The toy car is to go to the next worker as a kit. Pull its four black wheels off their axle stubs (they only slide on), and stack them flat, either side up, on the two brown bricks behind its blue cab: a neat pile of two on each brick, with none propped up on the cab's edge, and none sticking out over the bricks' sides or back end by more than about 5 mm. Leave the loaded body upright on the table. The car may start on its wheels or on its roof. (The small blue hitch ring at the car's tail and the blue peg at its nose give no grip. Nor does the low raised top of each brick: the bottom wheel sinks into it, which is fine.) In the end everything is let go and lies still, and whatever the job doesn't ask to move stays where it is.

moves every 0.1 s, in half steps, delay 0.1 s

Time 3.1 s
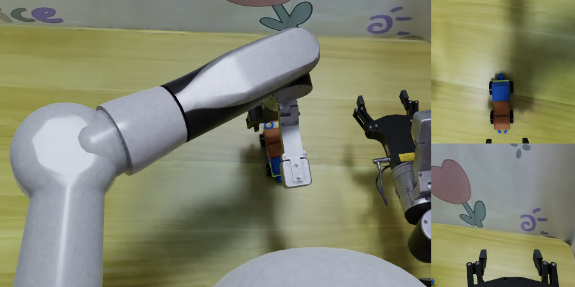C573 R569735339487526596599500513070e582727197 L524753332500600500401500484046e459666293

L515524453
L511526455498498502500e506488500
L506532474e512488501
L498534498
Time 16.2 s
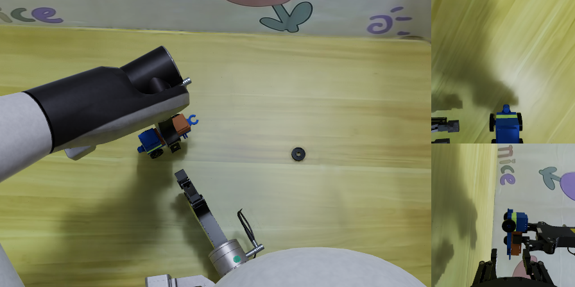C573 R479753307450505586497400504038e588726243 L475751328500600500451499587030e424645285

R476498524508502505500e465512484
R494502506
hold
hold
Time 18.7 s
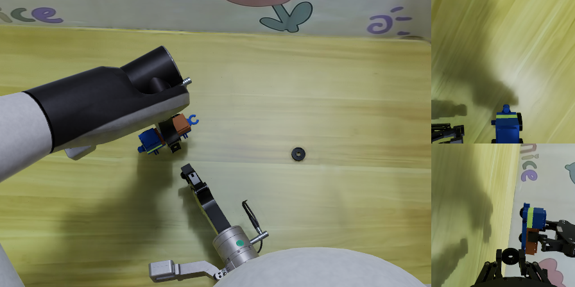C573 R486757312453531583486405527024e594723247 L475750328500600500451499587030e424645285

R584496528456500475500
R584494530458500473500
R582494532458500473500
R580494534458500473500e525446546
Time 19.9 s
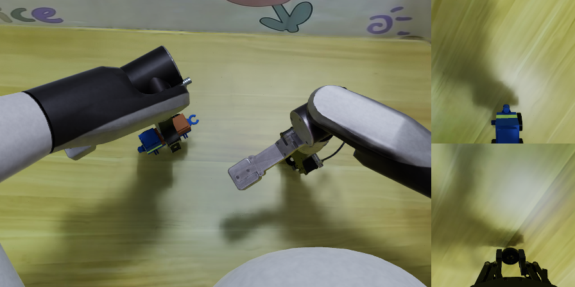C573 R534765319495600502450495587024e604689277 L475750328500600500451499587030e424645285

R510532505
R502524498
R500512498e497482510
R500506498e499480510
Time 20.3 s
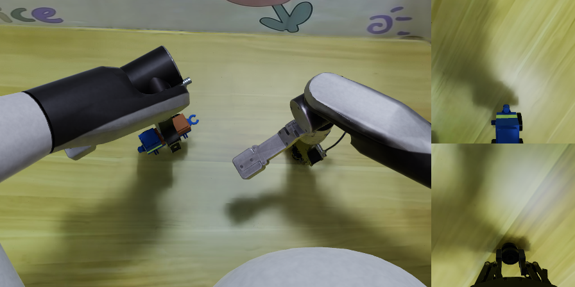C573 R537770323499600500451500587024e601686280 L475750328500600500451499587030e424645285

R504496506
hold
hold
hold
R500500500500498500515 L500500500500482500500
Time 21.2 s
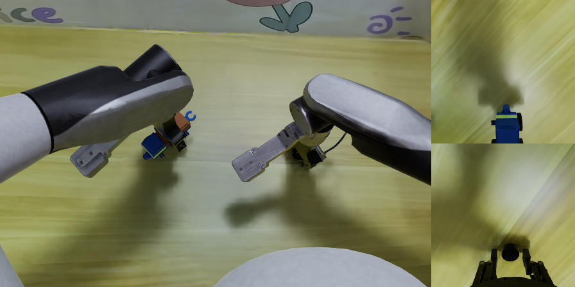C573 R537767323499600501451499587038e603683280 L476751328501600499428501569030e424646285

R454468501547494519500 L494496506502402502500
R445486480549492521500 L492496501500400504500
R444492474548494523500 L490498499498402504500e484514497
R444494472546494523500 L494498502500412502500e474530494
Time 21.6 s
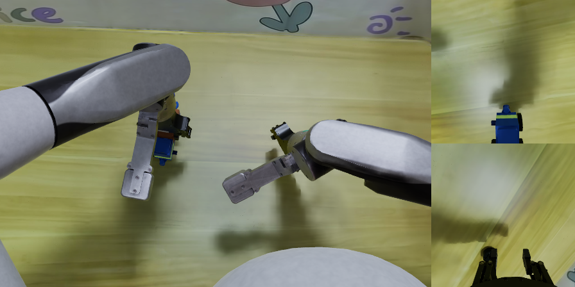C573 R526760324485593535451462579038e609680277 L475750329500600501400500509030e426641285

R444496470544494523500 L504502496498414496500
R442498470544494523500 L504502496498416496500
R444500470546494523500 L502500498498418496500
R442500468547494521500 L502500498497416492500
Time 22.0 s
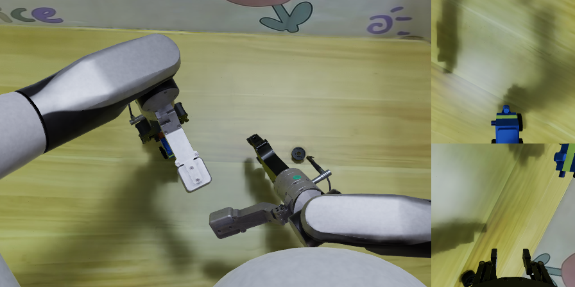C573 R514756322468568566459428555038e611691270 L475750329501600500415501447030e422645284

R440502466545494521500 L504500498497416490500
R440504470544494523500e472592436 L502502498497416490500
R442506472545494521500e467596424 L502500498497416488500
R444510472543496521500 L502500498499416488500e461544479
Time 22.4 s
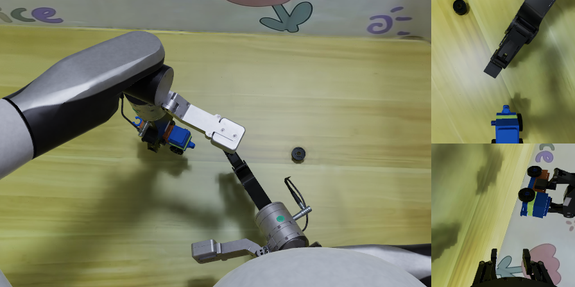C573 R502752319456532584471406520038e606707261 L475750329508600501464503407030e417649282

R442504474544496523500 L502500498497418490500e462556477
R450508498529496516500 L504502494495420488500
R458512521514498507500 L502502498497420488500
R478500523508500505500e473520482 L502504496497438490500
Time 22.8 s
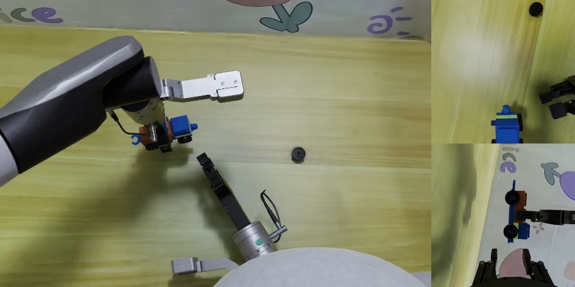C573 R491751317450502587484402493038e597720250 L475750330513599506526503403030e411659278

R492502505e492514477 L502504494496458494500
R504510500 L502502494498480496500e496500496
R502504500
hold
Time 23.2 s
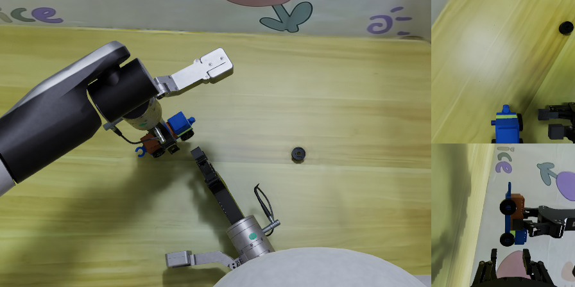C573 R489751319450499587485402491038e594722248 L476750328515599508549500413030e408666276

hold
hold
R491502515
R482502531
R477498540
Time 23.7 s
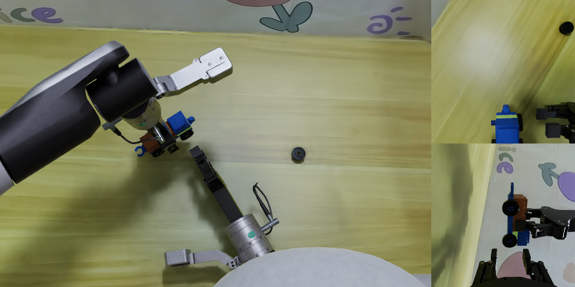C573 R488752320450500587485401491038e592722249 L475750329515598508550500413030e408666275

R477496540500502500500
R482496531
R486496523
R495500514500500500480e494504494
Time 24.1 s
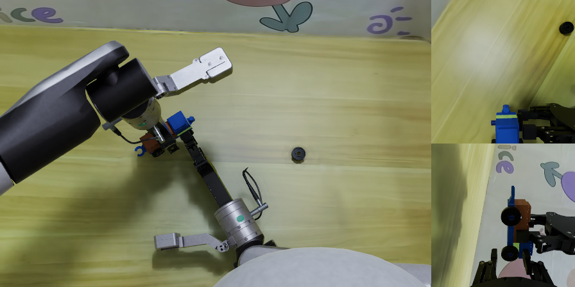C573 R484752327451500587485401491038e588723252 L475750329515598508550500413030e408666275

R500498506500500500480e499504492
R500504500498500500487
R500502500498500500494
R500500500500500500494
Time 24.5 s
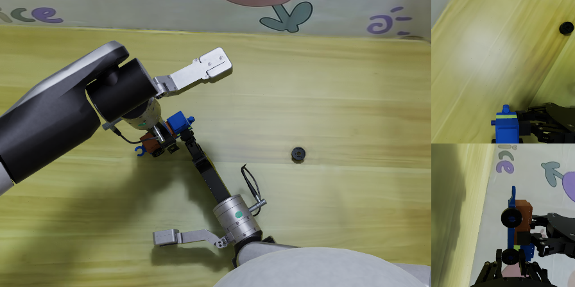C573 R483752328451500587485402491024e587723251 L475750329515598508550500413030e408666275

R500500500500500500494
R507500488500500500504
R514500475
R533504452492500497500
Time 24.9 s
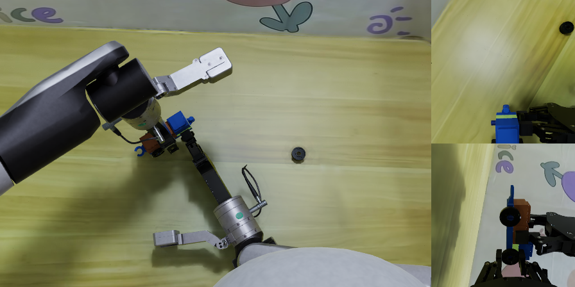C573 R484751327451500587485401491024e589723251 L475750329515599508550500413030e408666275

R549508435486500493500
R553514456469502486500e563476490
R549518483453504479500e555466514
R548504499451506479500
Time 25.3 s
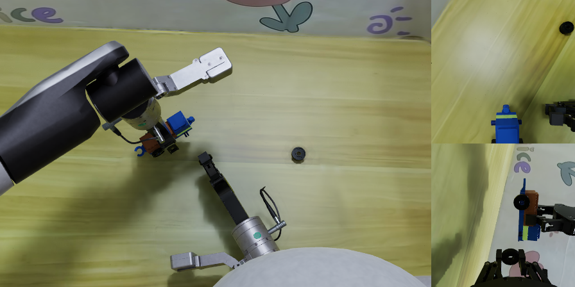C573 R493755317453521586476403510024e599719249 L475750329515599508550500413030e408666275

R550500506453506479500
R546502503453504479500
R546502505454504477500e517462537
R546498507455504479500e508466535
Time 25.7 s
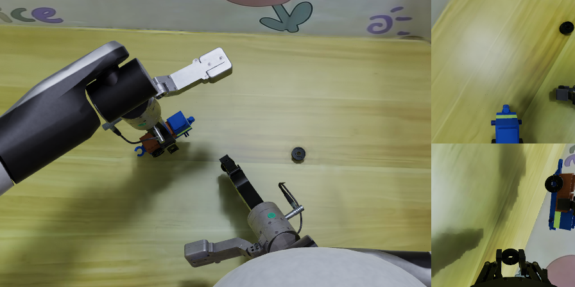C573 R503759316463559572462420546024e605710258 L475750329515599508550500413030e408666275

R546502505453504479500
R548502507454504477500
R547498513456506477500
R543500511455506479500
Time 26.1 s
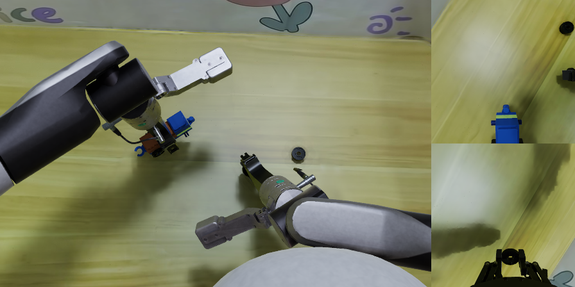C573 R514762314478587544452451573024e605703266 L475750329515599508550500413030e408666275

R543502511453506479500
R545506509454506477500e472440558
R543506511454506477500e467408572
R533520516473502484500
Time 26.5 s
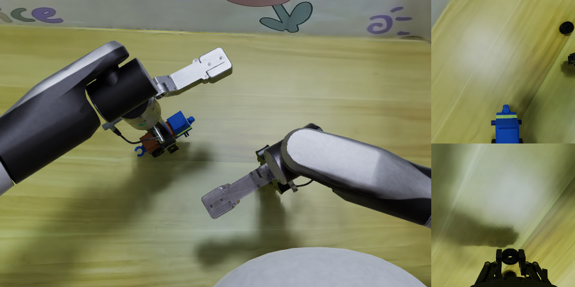C573 R523765312494599508450490586024e600695276 L475750329515598508550500413030e408666275

R518532523493502491500
R506538500494500496500e487488511
R500526496e493480514
R504506506
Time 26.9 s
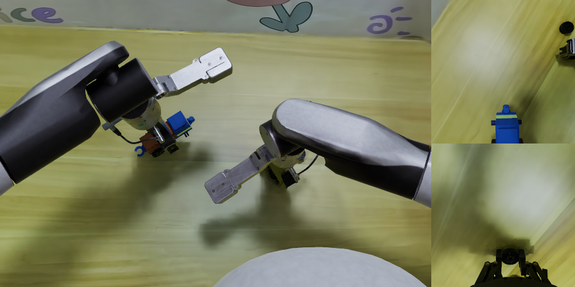C573 R526771314500600499451501587024e596688282 L475750329515598508550500413030e408666275

R502502502
hold
hold
R500500500500500500515
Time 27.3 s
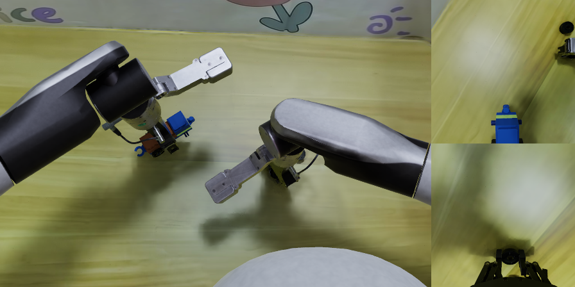C573 R526772314501600500450501587024e596686282 L475750329515598508550500413030e408666275

R500500500500500500515
R496472500504500502511
R492446499508500505500e513448513
R468452500527498514500e524456504
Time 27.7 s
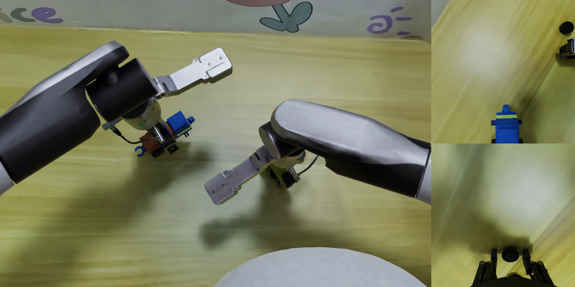C573 R525769313499600500451499587038e597685282 L475750329515598508550500413030e408666275

R454470505549494517500
R443486482549492521500
R442492476548494523500
R442496474546494523500
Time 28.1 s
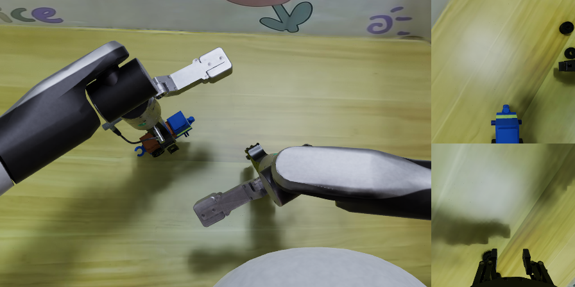C573 R515762315485593534451463579038e600684281 L475750329515598508550500413030e408666275

R440498470544494523500
R440498472546494523500
R438498470546492523500
R438500468545494521500e480592442
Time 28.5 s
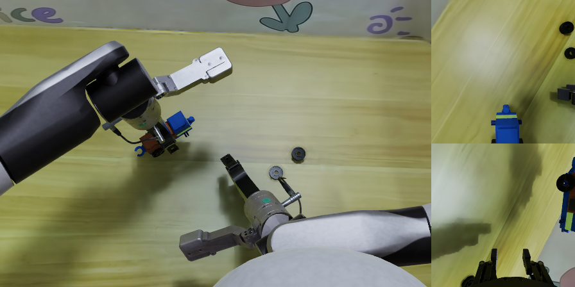C573 R502758313468568565458428555038e599696275 L475750329515598508550500413030e408666275

R440502472545496521500e475598428
R442508470544496523500
R444504474544496523500
R442504476544496523500
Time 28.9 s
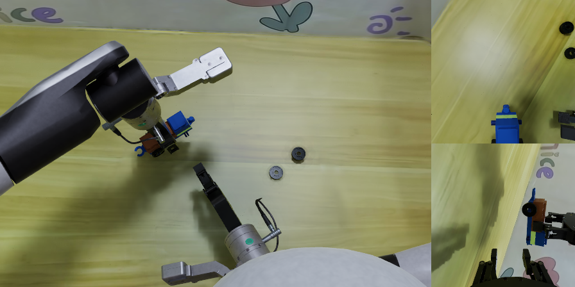C573 R489755310456533583471407521038e594714261 L475750329515598508550500413030e408666275

R439502478546496523500e450578390
R450510498529498514500e450556416
R462518521512500507500
R480500523508502505500
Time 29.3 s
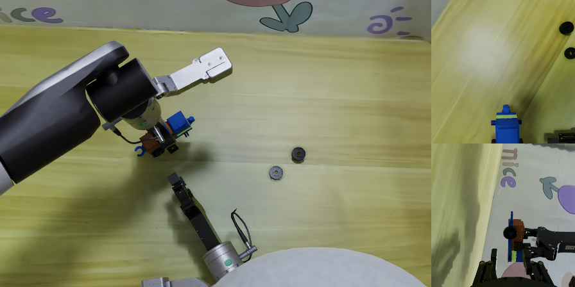C573 R477754309450502587484402493038e585726246 L475750329515598508550500413030e408666275

R495502508
hold
hold
hold
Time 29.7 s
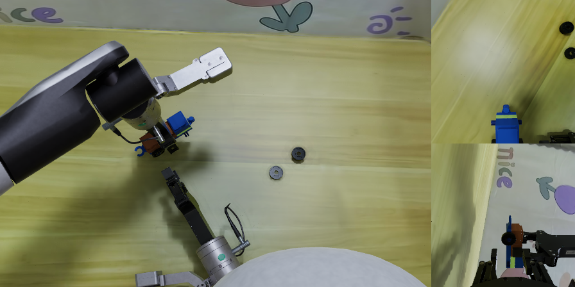C573 R476754310451500587485401491038e581727245 L475750329515598508550500413030e408666275

R493500518
R484500535
R477496544
R475496544 Le506472506
R480496533e478504498 Le505464508
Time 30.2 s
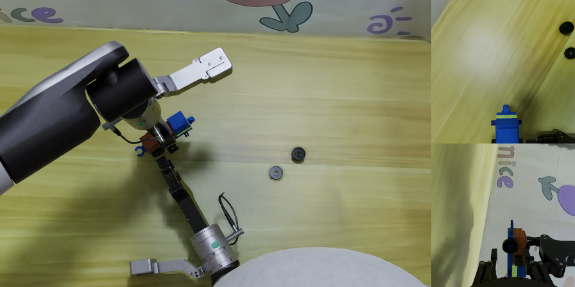C573 R472755317451500587485401492038e578727247 L476750328516598508550499413030e408665276

R486496523e486504493 L494500504
R495504510498500500480
R498502504498500500480
R500502502500500500487
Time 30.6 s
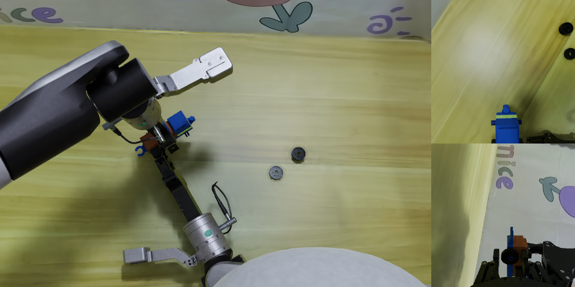C573 R470754321451500587485401492028e575727247 L476750329515598509550500413030e408661276

R500500502500500500494
R500500500500500500494
R500500500500498500494
R507500486500498500504
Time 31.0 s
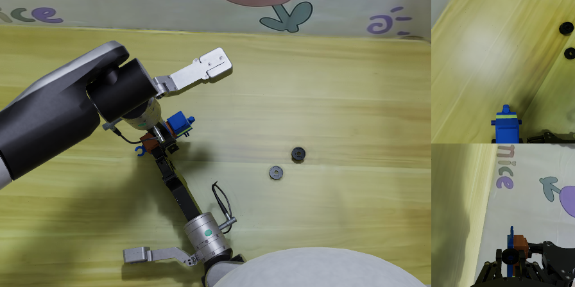C573 R470754321451500587485401491025e576727247 L475750329515598508550500413030e408661276

R514500475
R533504454492500495500 Le508470507
R550506439486502493500 Le509464509
R563508460469502486500e573486491 L496496506
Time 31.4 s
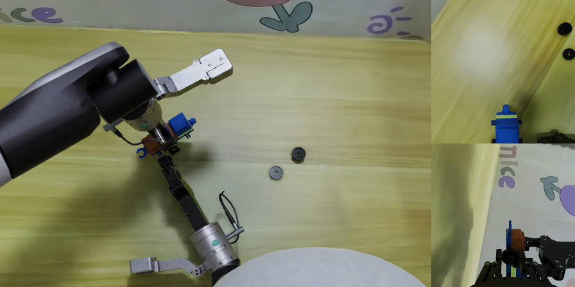C573 R475754315451504587484401495025e581727246 L476751328516598508550499413030e409659277

R565514489453502479500e571474513
R570504509451506479500
R565498513453504479500 Le510472507
R563494514453504479500 L518510497498500504500e531474520
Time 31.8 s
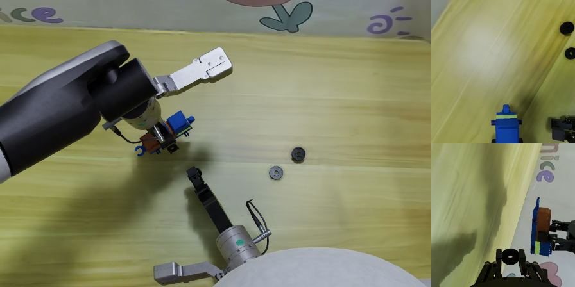C573 R488759311457541581469409529025e594722249 L476750328516598508550499413030e411656278

R565494517454504477500e530464536 L532516498497500510500
R563492516456504477500e520470531 L569532489491502511500
R565498515453506479500 L591546484487502513500
R565496517453506479500 L595552483489504513500e617522552
